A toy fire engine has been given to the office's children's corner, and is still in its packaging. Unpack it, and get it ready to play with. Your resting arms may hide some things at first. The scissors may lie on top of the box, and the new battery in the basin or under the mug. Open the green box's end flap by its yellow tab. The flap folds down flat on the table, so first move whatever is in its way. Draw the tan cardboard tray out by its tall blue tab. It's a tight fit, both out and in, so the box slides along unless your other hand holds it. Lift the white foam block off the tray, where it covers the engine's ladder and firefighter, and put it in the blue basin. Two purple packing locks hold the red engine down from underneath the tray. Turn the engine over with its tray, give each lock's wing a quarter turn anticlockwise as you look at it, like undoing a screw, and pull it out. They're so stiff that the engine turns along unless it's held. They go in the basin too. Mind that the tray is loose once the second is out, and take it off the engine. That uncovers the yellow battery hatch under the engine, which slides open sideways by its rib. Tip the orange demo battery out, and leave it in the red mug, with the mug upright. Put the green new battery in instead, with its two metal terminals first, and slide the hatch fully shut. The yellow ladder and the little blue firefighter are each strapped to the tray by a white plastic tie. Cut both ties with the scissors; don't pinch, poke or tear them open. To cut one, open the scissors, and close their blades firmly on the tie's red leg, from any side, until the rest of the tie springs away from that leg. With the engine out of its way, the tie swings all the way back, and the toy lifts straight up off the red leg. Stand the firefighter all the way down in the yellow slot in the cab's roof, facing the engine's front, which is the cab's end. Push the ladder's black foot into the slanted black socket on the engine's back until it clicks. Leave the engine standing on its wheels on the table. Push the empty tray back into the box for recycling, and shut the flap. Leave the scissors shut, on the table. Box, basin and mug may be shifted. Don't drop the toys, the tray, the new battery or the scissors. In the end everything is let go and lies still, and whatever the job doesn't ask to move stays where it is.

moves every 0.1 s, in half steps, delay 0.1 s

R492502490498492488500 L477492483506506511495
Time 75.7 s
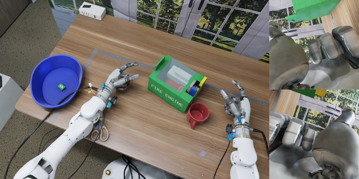C562 R596717366433496574433460437094e585698218 L503727391600495504500555583095e415699274

R483506483494486479500 L454484466512512521495
R486504484496488482500 L453484470511510519500
R479506484495486481500 L453486470511512519500
R474508482495484474500 L449486463513516523500
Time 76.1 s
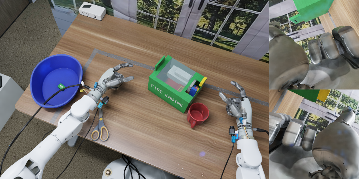C562 R593718363426508567434467432094e589696216 L495725385600508496500549587091e405695272

R485504486498488482500 L451486477511510519500
R481504488496486482500 L454484478513512519492
R478506485495482474500 L445484471514516522492
R486500490497488480500 L452486483511510517500
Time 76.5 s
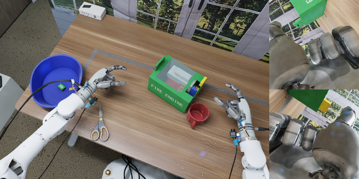C562 R590720359422523559437476426094e593693214 L484722380596524488501540591082e396687271

R484498491498488482500 L452486485511510519496
R476504485496484476500 L445488477515516524495
R486500490498488482500 L452488490511512517500
R484500491497486480500 L449492495511510517496
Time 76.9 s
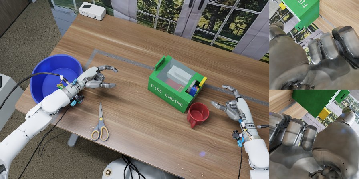C562 R587720357422535552440482422094e597689213 L474718378591537483504533594078e388679271

R476506485494482472500 L437494491515514524500
R476502485495480468500 L423490498518514527495
R474500486496480470500 L424492502516514528500
R476502485496480470500 L431498503516514526494
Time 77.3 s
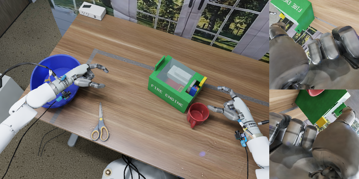C562 R583722354425553540448491415094e601684213 L462717376581555479510523597069e384672273

R478504487495480468500 L434496507515512524500
R478504487495480468500 L436496510515512524495
R478504487496480470500 L436494512517512524500
R479506488496480470500 L438496516517512524495
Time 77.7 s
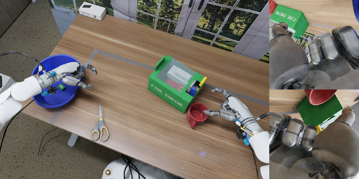C562 R579724351435571527460498409094e605679214 L449717376568570478516515598059e383667277

R481508490495480468500 L440500517515512524500
R481508490495480468500 L441502519516510526494
R484508491496480470500 L442502521518510526495
R484512491496482470500 L443504518518512527493e516500526
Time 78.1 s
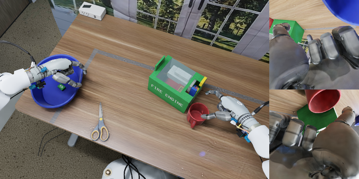C562 R576727348450585516473502404094e607675216 L438719379551584481523508597049e384665281

R487514492495482468500 L444508522518512527495e516500528
R487518494495480468500 L449504525520510527500
R490518497496480470500 L449506525521510529500
R491522499496480470500 L454514519520510531500
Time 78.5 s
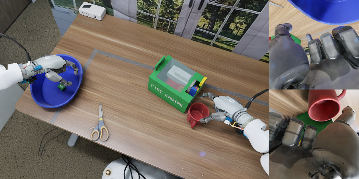C562 R575731346470595507486503401094e609673220 L427723382530595489531501595043e386663286

R490524501494480470500 L456518520520508531500
R492512501496488484500 L463518515520508531500
R495500504 L469520513518508532500
L471528508516508533500e489502481
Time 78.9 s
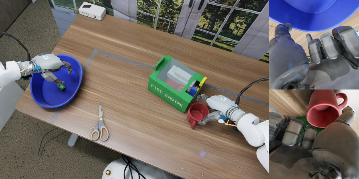C562 R573734346482598502495501400094e608672224 L418727386507600502536496593043e385660285

L475532507516508533500e489510476
L482528509517506530500
L483528506518506532500
L482534502517506534500
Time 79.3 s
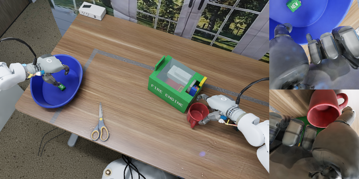C562 R574734347482598502495501400094e608672224 L412734388483597514541494591043e382661280

L485538499515506535500e492518471
L494522496507504521500e500524481
L502516499507504514500
L494516506511502519500
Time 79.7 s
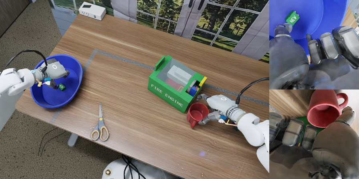C562 R574734347482598502495502400094e608672224 L409739389465591523545495589043e381663276

L496522501509502518500
L501518496504502511500
L499514498503502509500
L499516498504502511500e504518492
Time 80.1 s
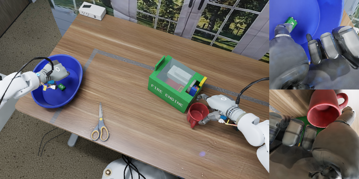C562 R574734347482598502495502400094e608672224 L408742390456585528546495589043e381664274

L499518498505502513500e506522492
L502516499504500511500
L501510502504500511500
L502512499503502509500
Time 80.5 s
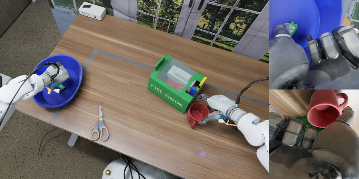C562 R574734347482598502495502400094e608672224 L407745390448580530547497588043e381667272

L503508497
L503506497
hold
hold
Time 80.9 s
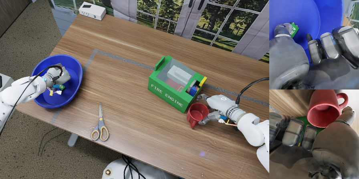C562 R574734347482598502495502400094e608672225 L407746389447579531547497588043e381668272

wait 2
R504518501500496500500 L503518497500496500500
R509536501500492500500 L504536492500494500500
R511546500 L507544489
R511542500497498499500 L504540492500496500500
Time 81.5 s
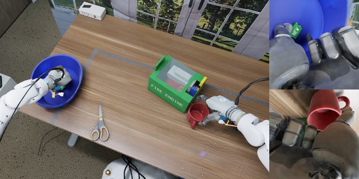C562 R575740347482598502499502400094e607673226 L408752388446579530546497589043e382670271

R504524499500498500460 L497522499500496500460
R502508499500500500460 L497510499500498500460
R502502499500500500460 L496502501500500500483
R502502499500500500460 L496502499500500500483
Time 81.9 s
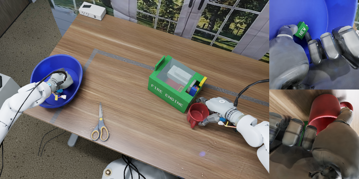C562 R575742347482598502500502400086e607674227 L408754388446579530545496589020e383672271

R501502497499500498460 L496502499498498501483
R499478492 L498474494
R497454486 L503444490500500500490
R476446475503502501490 L514436485504504499490
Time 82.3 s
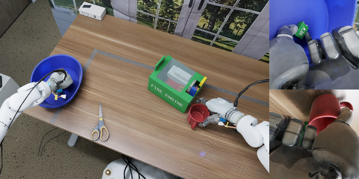C562 R575740345483599500500500400086e608673225 L408750387446579529544497590020e382670270

R458448466 L517446477504506499490
R454466461501500504490 L514468474
R445474477 L516470473502506499490
R436474489503504501490 L523466470502510499490
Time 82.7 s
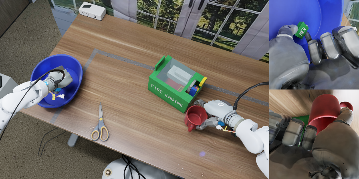C562 R568733339482598502498501400086e610671219 L411741383448579533547494588020e378667265

R443478495 L519476476501508497490
R439484503 L521478475499510498490
R433486514500500500490 L529476468500516500490
R444486510 L524482479500512500490
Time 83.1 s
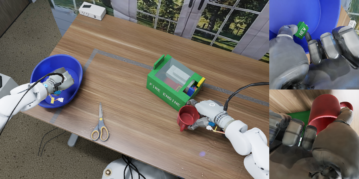C562 R557731340483599502495501400086e608674219 L417736378451579537554493584020e376665262

R445488511 L526484478498516501490
R446492521500502500490 L536482470496524501490
R431490527 L546478469499528503490
R428492526 L546480469497526503490
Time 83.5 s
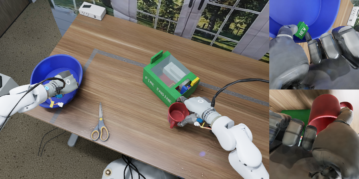C562 R546730343483598502495501400086e604678225 L424732373457579543565494576020e375662261

R437494527 L545496465497524503490
R442494527501502502490 L545504465499524503490
R446498528 L537524461499518503490
R446500528 L533534463499514503490
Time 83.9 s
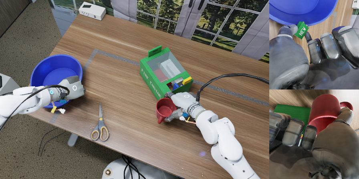C562 R534729349482598502494501400086e598682233 L432733367462579549576496565020e375661261

R446500528 L530546464498510501490
R446500528 L526550467498508501490
R449500529498500501490 L521554469498506501490
R449502531 L519556470497506499490
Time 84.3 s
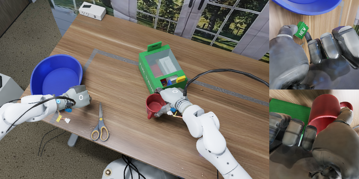C562 R523730354482598502494501400086e592685241 L437742361465578551580497560020e375663259

R452502532 L518558472499504498490
R452502532500502500490 L515558476500504500490
R451504530 L507548485
R449504531 L501540496
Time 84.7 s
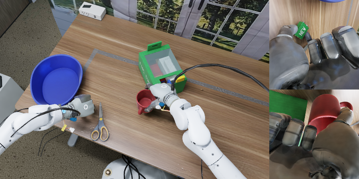C562 R513732360482598501493500400086e584686249 L440752356467579552582497557020e376666258

R452506532 L496522501
R453506534 L496508501
R455508533502502499490 L497502503
R455510533 L496502501
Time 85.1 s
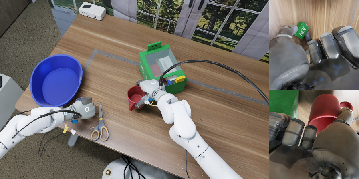C562 R503734366482598501493500400086e576686256 L440755356467579552582497557020e376667258

R454514531 L496502501
R460514529 L496502501
R475508520 L496502501
R481508518502502499490 L496502501
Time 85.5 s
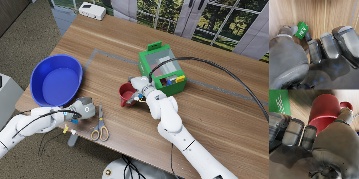C562 R495737371482598501493500400086e568686260 L440755356467579552582497557020e376667258

R481510518 L496502501
R478508514 L496502501
R484506514
R490502512
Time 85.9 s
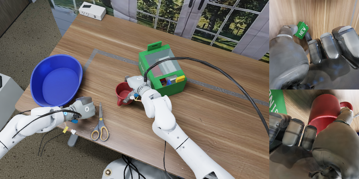C562 R492740373483598502492501400086e564685262 L440755357467579552582497557020e376667258

R494504506
R495506504
R497510503
R496510501
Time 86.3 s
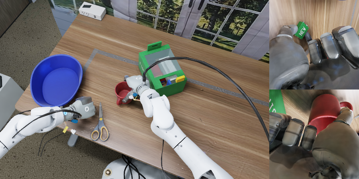C562 R491742374483598502492501400086e562685263 L440755357467579552582497557020e376667258

R496510499
R496504499
R497502499
hold
